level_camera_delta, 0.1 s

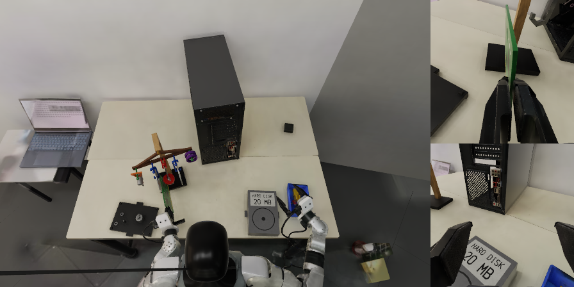R 256 962 365, -53 8 85, 85 -4 53, 81. L -226 1048 335, -23 25 94, 94 -18 28, 3. Camera 1147, -2 85 53, 100 3 0

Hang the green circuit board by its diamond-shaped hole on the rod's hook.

R500500500500500500501 L501492508498497510497
